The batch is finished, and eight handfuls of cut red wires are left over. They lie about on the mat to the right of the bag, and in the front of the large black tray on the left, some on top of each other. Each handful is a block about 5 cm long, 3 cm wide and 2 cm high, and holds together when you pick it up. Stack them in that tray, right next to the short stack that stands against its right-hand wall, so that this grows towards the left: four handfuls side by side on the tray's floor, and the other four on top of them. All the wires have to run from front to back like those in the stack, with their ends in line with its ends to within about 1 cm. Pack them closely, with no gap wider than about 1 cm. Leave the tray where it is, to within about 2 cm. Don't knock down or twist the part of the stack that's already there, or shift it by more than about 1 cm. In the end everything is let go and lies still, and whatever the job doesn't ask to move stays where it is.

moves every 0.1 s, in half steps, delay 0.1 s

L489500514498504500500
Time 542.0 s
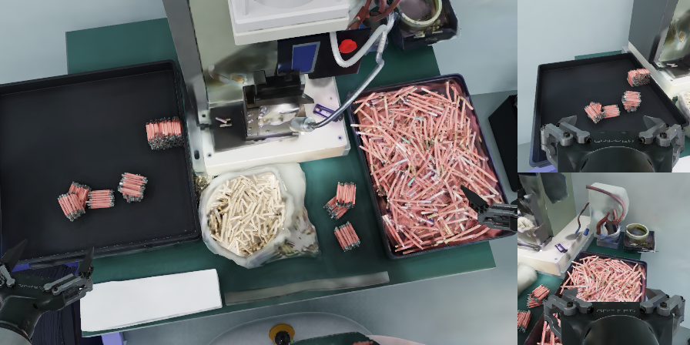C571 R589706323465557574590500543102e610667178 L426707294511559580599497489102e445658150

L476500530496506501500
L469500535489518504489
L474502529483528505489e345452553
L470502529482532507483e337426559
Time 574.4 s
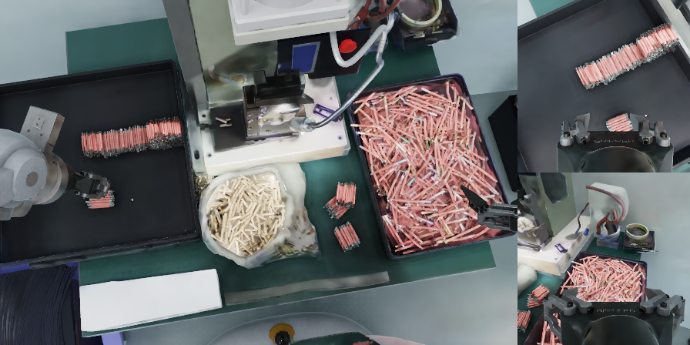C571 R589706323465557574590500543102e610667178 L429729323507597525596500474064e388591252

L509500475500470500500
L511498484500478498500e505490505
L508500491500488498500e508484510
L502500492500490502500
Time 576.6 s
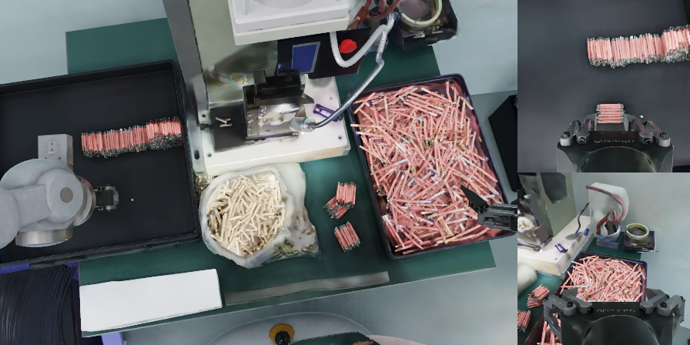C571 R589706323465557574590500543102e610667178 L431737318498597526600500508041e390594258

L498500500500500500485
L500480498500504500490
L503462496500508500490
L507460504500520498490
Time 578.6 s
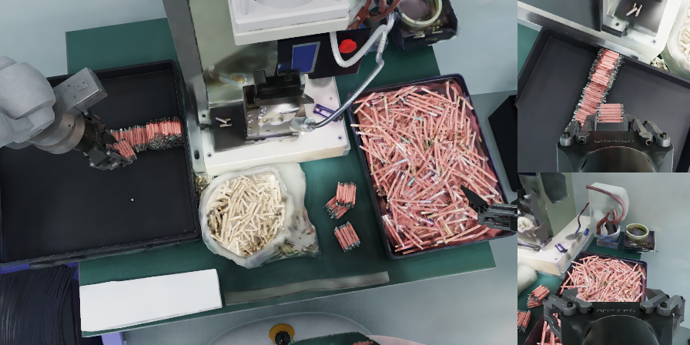C571 R589706323465557574590500543102e610667178 L442726337523597512550499413040e407581277

L509504535502538500490
L506502524500522500490
L504504521500518500490
L504506519500524500490e509518518
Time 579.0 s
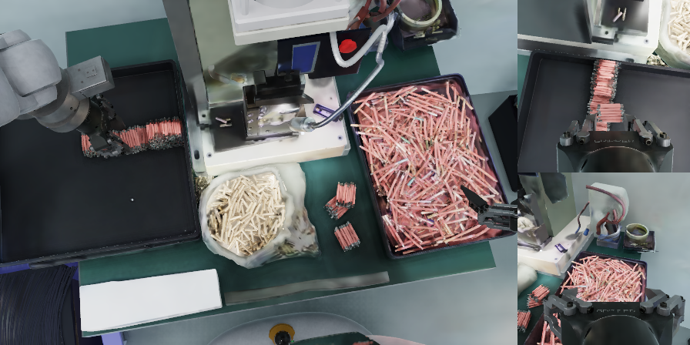C571 R589706323465557574590500543102e610667178 L444727342525597507530499404040e412582283

L508506522502524500490e509518518
L503502517502512500490
L504504509
L505508507
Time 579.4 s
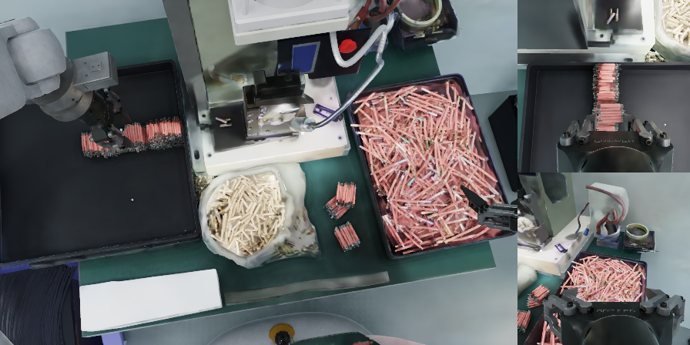C571 R589706323465557574590500543102e610667178 L445728344525597504518500402040e414585286

L505510507
L504508509
L506508509
L505506507
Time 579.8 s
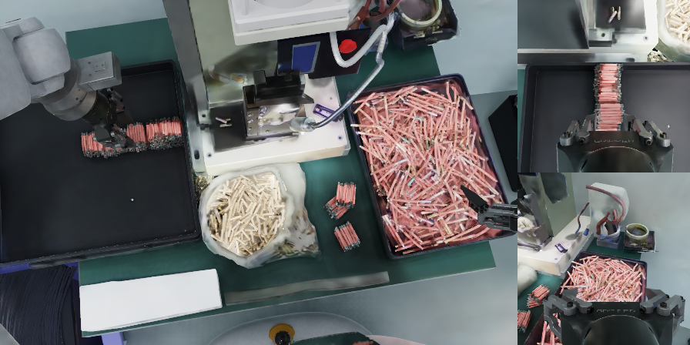C571 R589706323465557574590500543102e610667178 L446730345525597504517499402040e415586287

L501502504
hold
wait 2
L507500505
L511500506
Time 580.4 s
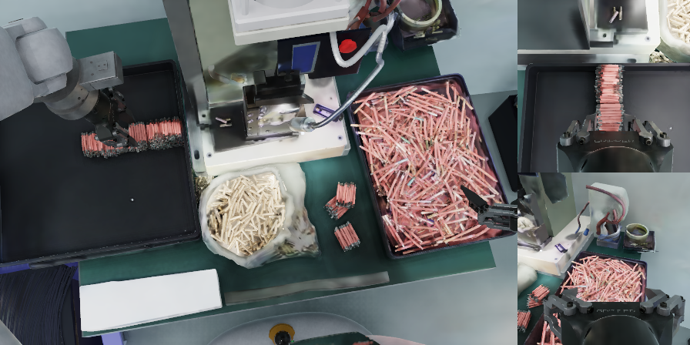C571 R589706323465557574590500543102e610667178 L446731346525597504517500402040e415587288

L507504504
L502508502
L500506500500500500514
L500502500500500500513
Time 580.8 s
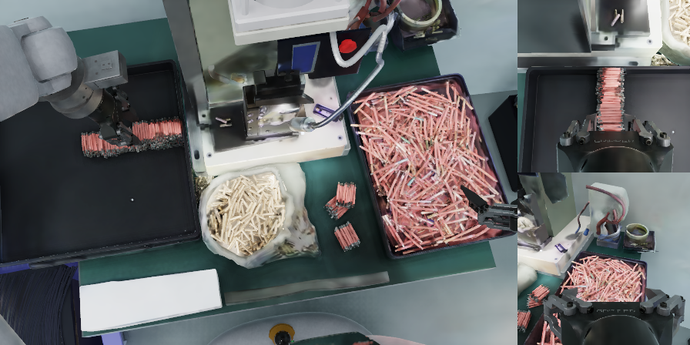C571 R589706323465557574590500543102e610667178 L447731347525597504517500401041e416588289

L500500500500500500511
hold
hold
hold
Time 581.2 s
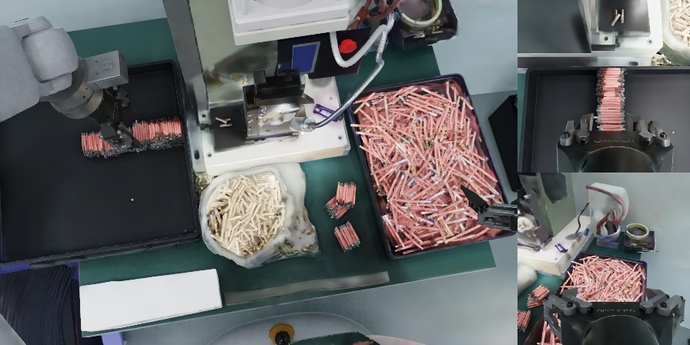C571 R589706323465557574590500543102e610667178 L447732347525597504517500401052e416587288

hold
L505474495
L512448490500502498500
L527446479503502496500
L536462464503502496500
L545480450501502494500
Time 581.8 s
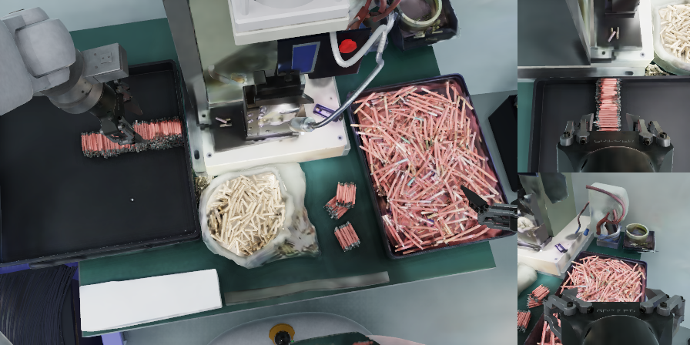C571 R589706323465557574590500543102e610667178 L451723345527596506516502401052e415582284

L546488452501502494500e478490475
L553498447501502494506
L561498449503504495506
L562500445501504494505
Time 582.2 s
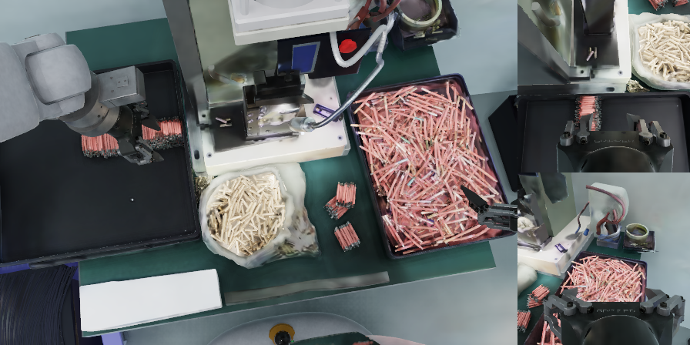C571 R589706323465557574590500543102e610667178 L460721337530595508515503401055e412579280

L543500460
L543500460501502494500
L549498457505502495500e482504486
L560498445503502495500
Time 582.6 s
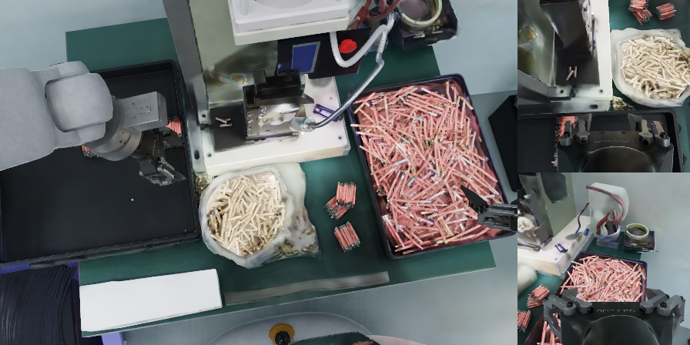C571 R589706323465557574590500543102e610667178 L470721329534594509514505401058e410579279

L545498458
L542500463499502496500
L545500466501502494500
L555500458501504494505
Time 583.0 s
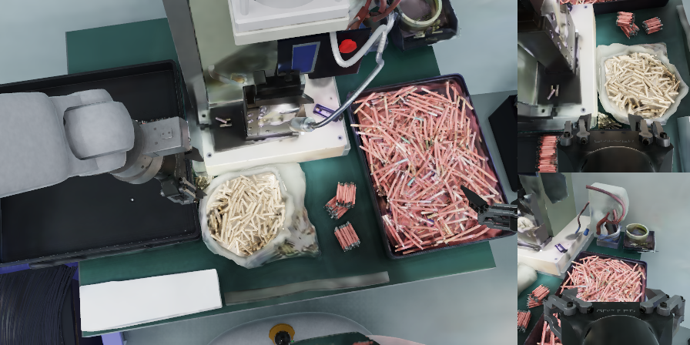C571 R589706323465557574590500543102e610667178 L479721322537592511513506401058e409580278

L555502458501502494505
L558502463501502494506
L560502465501504496500
L561500471503504496500e505522517
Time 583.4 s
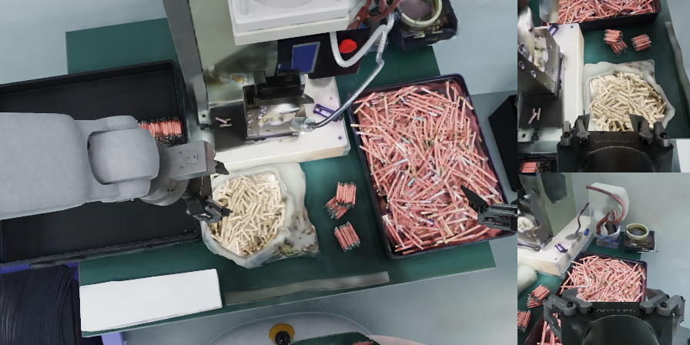C571 R589706323465557574590500543102e610667178 L490721316541591512512508401064e410582280

L562500476501502494500e504526519
L563502482501502494500
L561502490503504496500
L562500496501504496500
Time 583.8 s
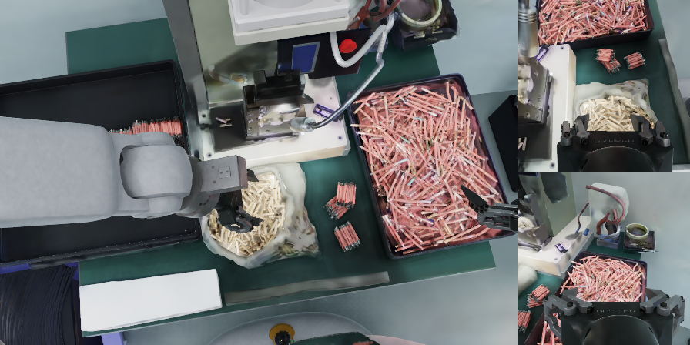C571 R589706323465557574590500543102e610667178 L503721313544589514511510401065e412586284

L561500502501502494500
L561504512503500495500e521530529
L559506512503502496500e522534531
L558512514501502496500
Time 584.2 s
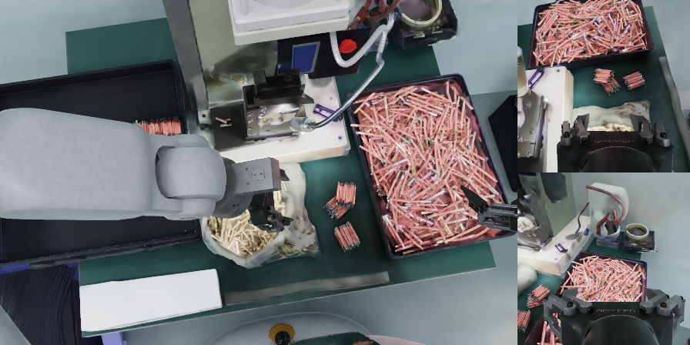C571 R589706323465557574590500543102e610667178 L515721314547587514510511401065e418590291

L558516516501500496500
L552526514
L546526513
L529520510
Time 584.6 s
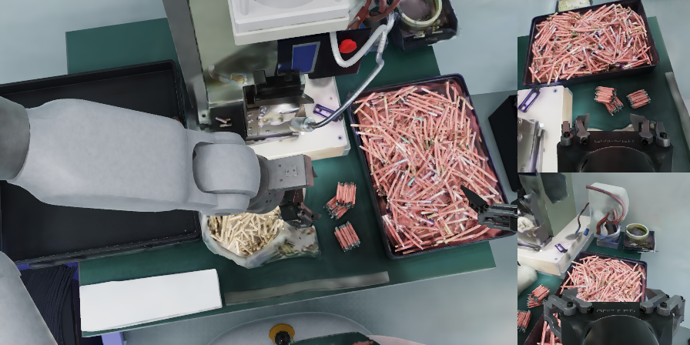C571 R589706323465557574590500543102e610667178 L527725316549586514510511401065e424596297

L521518508
L517522505
L518522504
L515518505e505528507
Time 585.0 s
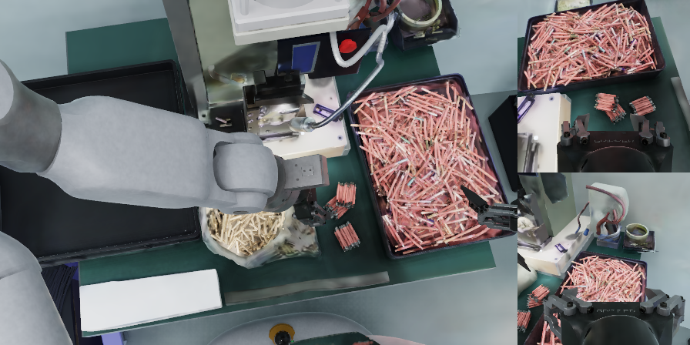C571 R589706323465557574590500543102e610667178 L532729318549586515510511401065e429601301

L513514505e499528504
L509512504
L505510505
L507510504
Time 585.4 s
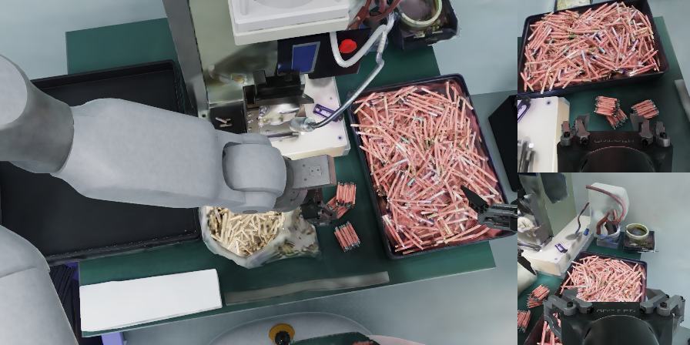C571 R589706323465557574590500543102e610667178 L534731319549586515510511401065e430605302

L508510502
L508508502
L504506501
hold
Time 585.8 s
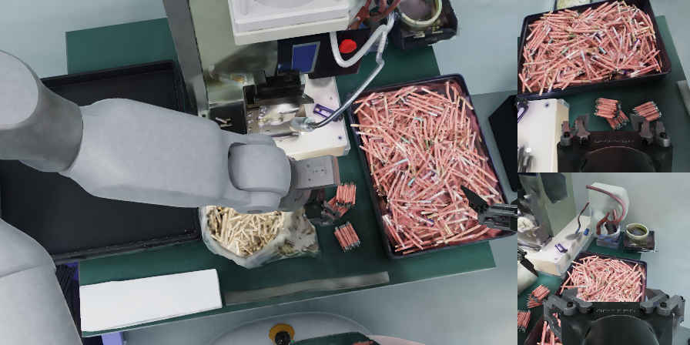C571 R589706323465557574590500543102e610667178 L535733319549586515510511401065e432606303

hold
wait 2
L509518504500502500500
L518534510500504500500
L519536508500502500496
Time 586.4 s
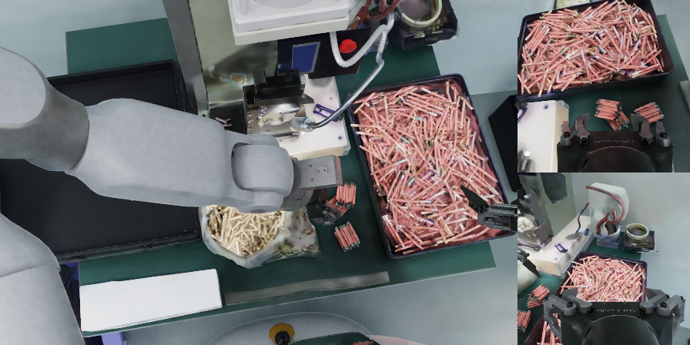C571 R589706323465557574590500543102e610667178 L537735320549586514509511401065e433608304

L513530507
L507516504500500500461
L502506502500500500463
L500502502500500500473
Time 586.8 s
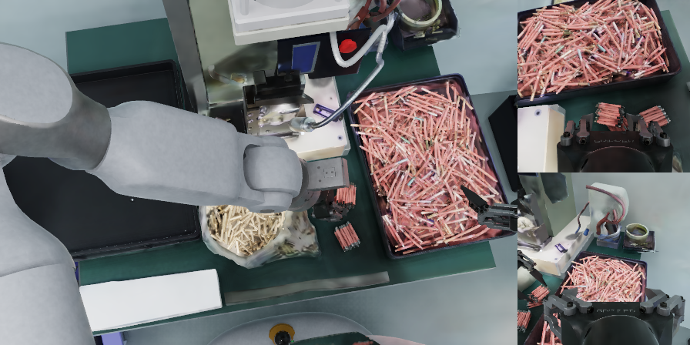C571 R589706323465557574590500543102e610667178 L540740321549586514509511401048e437612305

L500502500500500500482
L500500500500500500482
L498500498500500500482
L483474495
L467446489
L449424490500496500490e434446464
